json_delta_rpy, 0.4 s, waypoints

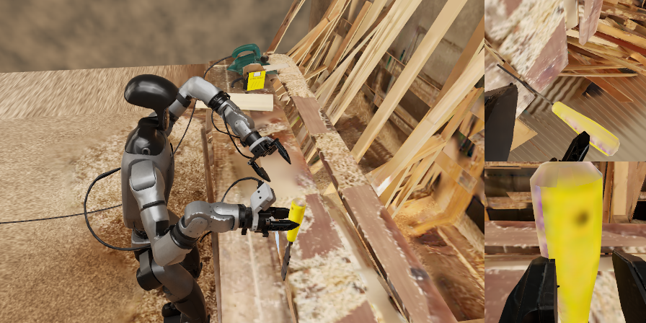R 355 -302 233, 99 0 -17, 1 -100 3, 32. L 367 -79 207, 52 -69 -50, 66 -5 75, 80. Camera 166 -857 829, 10 80 -59, 99 -12 0

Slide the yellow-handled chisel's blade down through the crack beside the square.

{"right": {"position": {"x": -0.3, "y": -5.7, "z": 5.7}, "rotation": {"roll": 2.0, "pitch": -4.3, "yaw": -2.4}, "grip": 0.00}, "left": {"position": {"x": -0.8, "y": 0.3, "z": 0.0}, "rotation": {"roll": 0.1, "pitch": 0.2, "yaw": 0.4}}}
